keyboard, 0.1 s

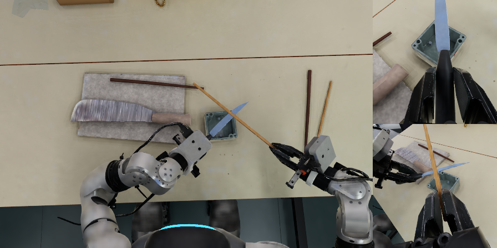R 196 677 68, -73 40 55, 61 1 79, 6. L 42 758 89, 56 66 51, 66 2 -75, 20. Camera 850, 0 98 18, 100 0 0

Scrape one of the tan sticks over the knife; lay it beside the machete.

R> a1 f3 w1 x3 L> x20
